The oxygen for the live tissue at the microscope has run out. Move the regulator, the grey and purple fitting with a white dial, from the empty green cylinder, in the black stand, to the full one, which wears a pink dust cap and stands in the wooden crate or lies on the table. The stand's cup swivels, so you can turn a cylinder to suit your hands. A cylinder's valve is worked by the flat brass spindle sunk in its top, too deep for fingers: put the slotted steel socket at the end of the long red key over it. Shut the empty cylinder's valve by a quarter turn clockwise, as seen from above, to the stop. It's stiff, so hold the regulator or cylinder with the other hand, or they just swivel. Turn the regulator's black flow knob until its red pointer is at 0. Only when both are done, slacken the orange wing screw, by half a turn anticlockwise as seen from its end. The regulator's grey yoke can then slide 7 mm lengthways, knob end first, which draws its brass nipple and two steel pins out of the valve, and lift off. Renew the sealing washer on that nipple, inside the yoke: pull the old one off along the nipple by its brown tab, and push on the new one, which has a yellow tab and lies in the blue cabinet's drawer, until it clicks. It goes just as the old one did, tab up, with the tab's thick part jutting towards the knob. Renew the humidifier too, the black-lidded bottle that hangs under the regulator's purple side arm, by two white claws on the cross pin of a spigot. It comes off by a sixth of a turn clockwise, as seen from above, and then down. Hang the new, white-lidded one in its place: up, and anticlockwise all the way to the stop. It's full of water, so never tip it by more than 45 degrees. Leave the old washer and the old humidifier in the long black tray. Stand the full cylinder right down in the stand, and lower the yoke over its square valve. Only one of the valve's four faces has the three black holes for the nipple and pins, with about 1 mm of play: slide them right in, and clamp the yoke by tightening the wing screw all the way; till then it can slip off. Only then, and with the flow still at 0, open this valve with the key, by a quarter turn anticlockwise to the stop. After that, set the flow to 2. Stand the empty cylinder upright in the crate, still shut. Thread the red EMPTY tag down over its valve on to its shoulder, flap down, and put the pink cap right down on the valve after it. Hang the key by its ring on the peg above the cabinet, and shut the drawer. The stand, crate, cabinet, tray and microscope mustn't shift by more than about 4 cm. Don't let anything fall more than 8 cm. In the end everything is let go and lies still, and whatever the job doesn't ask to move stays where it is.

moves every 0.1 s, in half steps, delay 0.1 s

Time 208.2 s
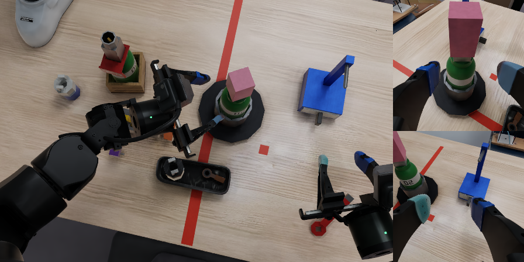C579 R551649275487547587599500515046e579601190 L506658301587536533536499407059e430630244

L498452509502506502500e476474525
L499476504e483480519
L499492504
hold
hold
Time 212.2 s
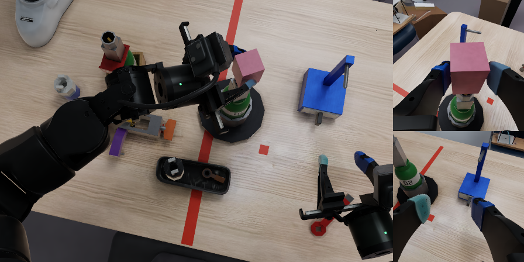C579 R551649275487547587599500515046e579601190 L518638306587538531533500406034e433625257

L496496501
L496502499
L496502499
L496502499
L496504501
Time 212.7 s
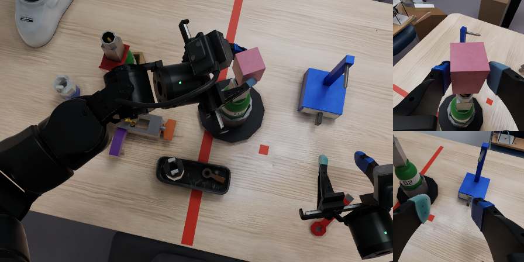C579 R551649275487547587599500515046e579601190 L518637306587538531533501406034e433625257

L498504500
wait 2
L469500510500486500490
L441500521500472500490
L406500530500454500490
L388498535500446500490
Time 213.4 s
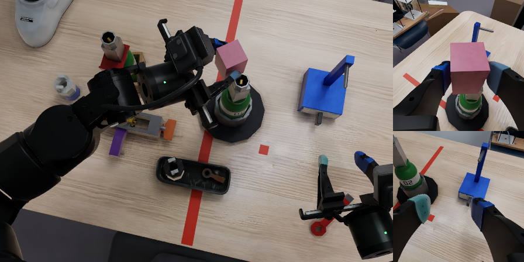C579 R551649275487547587599500515046e579601190 L509637309582538544547501412034e428624253

L379500537500442500490
L379498537500442498490
L378498535500442498490
L379498537500442500490
L392498532500450500490e492502469
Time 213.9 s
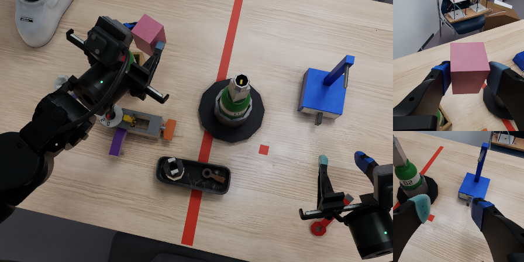C579 R551649275487547587599500515046e579601190 L478637320548538579585500448033e418621242

L407500527500456500490e500508476
L442514517500472498490
L475526507500488498490
L492522501
L500508500
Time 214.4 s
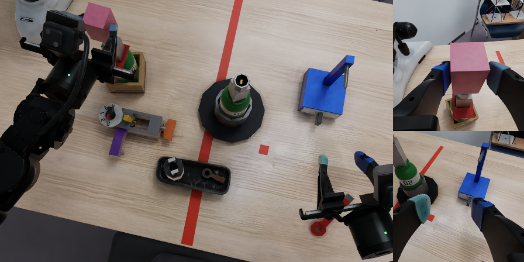C579 R551649275487547587599500515046e579601190 L461639324526538589596500472033e417621238

hold
L504502499
L504502499
L504502499
hold
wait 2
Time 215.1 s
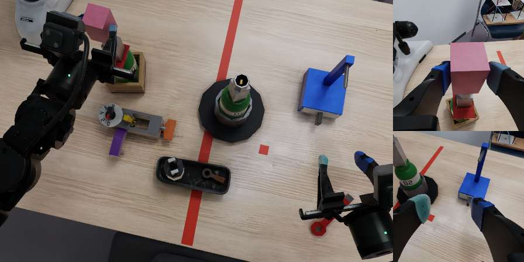C579 R551649275487547587599500515046e579601190 L461639325526538589596500472033e417622237

L504510499
L506520499498500502490
L504516499
L502504500
hold
hold
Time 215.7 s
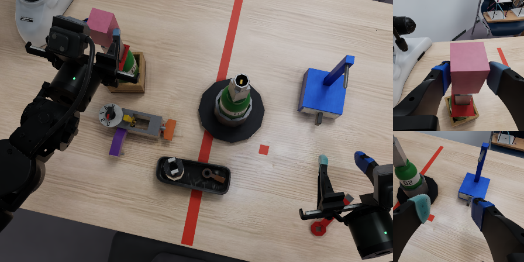C579 R551649275487547587599500515046e579601190 L461642324525539589596501472033e418623237

L500500502
L501504504502500500490
L502502502
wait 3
L500506500
L500510498
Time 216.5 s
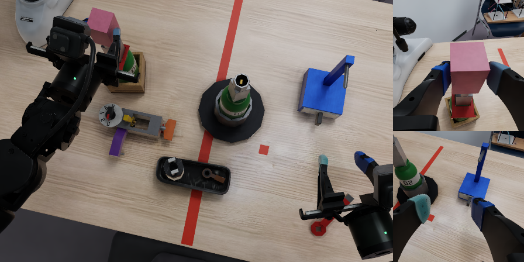C579 R551649275487547587599500515046e579601190 L462642325525538589596501473033e418623237

L500514498
L500516498
L500516498
L500516500
L500514500
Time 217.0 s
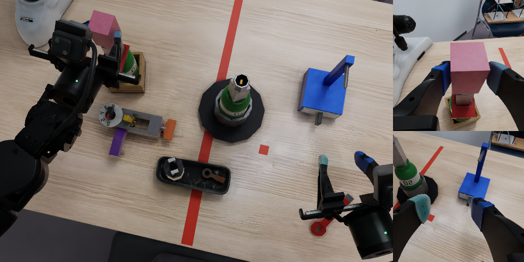C579 R551649275487547587599500515046e579601190 L461645325525537589596501473033e419624237

L500514500
L500512500
L502514498
L502514498
L502514500
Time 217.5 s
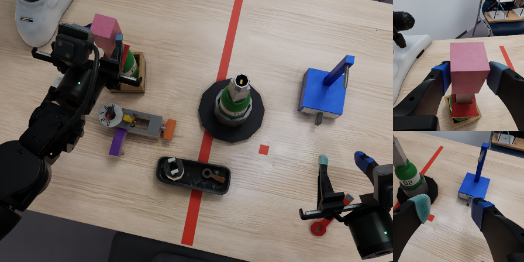C579 R551649275487547587599500515046e579601190 L461648325525537589596501473033e420624237

L500510500
L500510498
L497510496
L498510498
L500508498
L498510498
L500508498
L500508498
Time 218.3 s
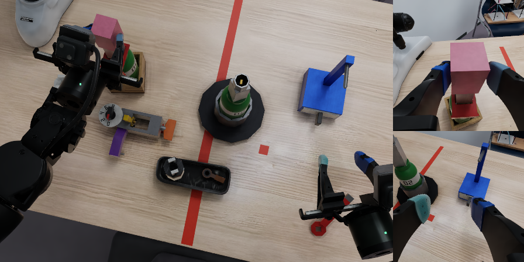C579 R551649275487547587599500515046e579601190 L462649325525537589596501472033e420625237

L500494500
L500494500
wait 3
L500504502
L500512502
L500520500
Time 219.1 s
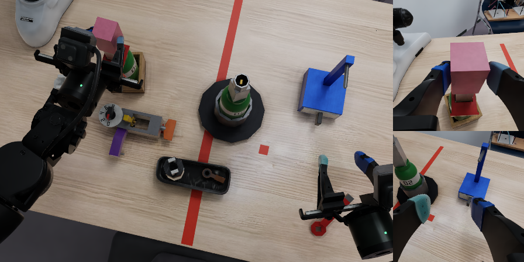C579 R551649275487547587599500515046e579601190 L461650325525538589596501473033e420625237

L502524498
L500524500
L500522500
L502520500
L500520500
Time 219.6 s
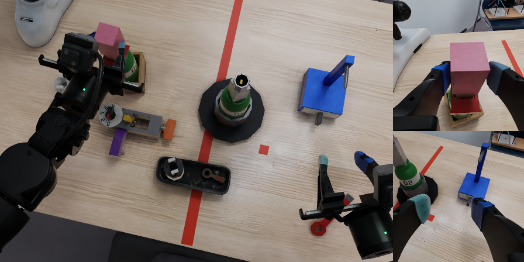C579 R551649275487547587599500515046e579601190 L461655325525538589596501473033e422626236

L500514500500498500524
L500506500500498500524
L502500500500500500516
hold
hold
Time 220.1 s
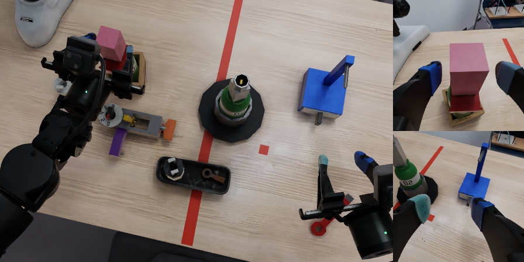C579 R551649275487547587599500515046e579601190 L461657324525538589596500473056e422627236

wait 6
L494492481
L489484461
L484494436498500500491
L482504422498498500491
L488540411498498500494
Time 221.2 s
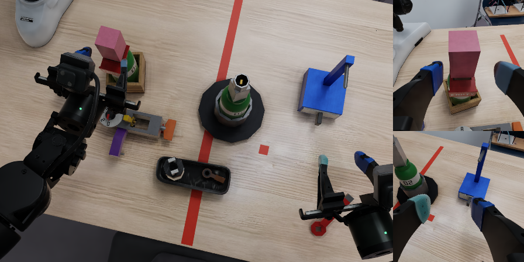C579 R551649275487547587599500515046e579601190 L460656315524538589596501473050e419625230

L492566412498496500500
L492588410494496501500
L494590410492496501500
L492588412492494501500
L494586412494494501500
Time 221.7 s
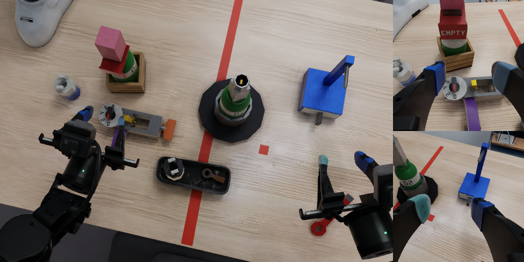C579 R551649275487547587599500515046e579601190 L458671295522538590597501476047e420624217

L494576422494496501500
L492566432494496501500
L493546452
L497536464
L501518482
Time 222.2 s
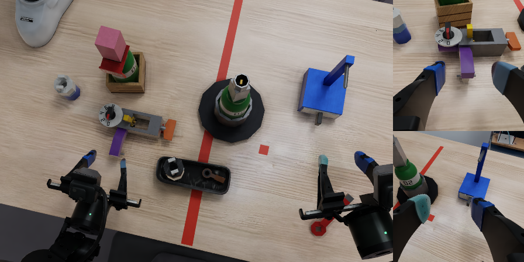C579 R551649275487547587599500515046e579601190 L456686279518540590598502479047e426627211

L502508491
hold
hold
L507510515
L512520532498502498500
L515522548
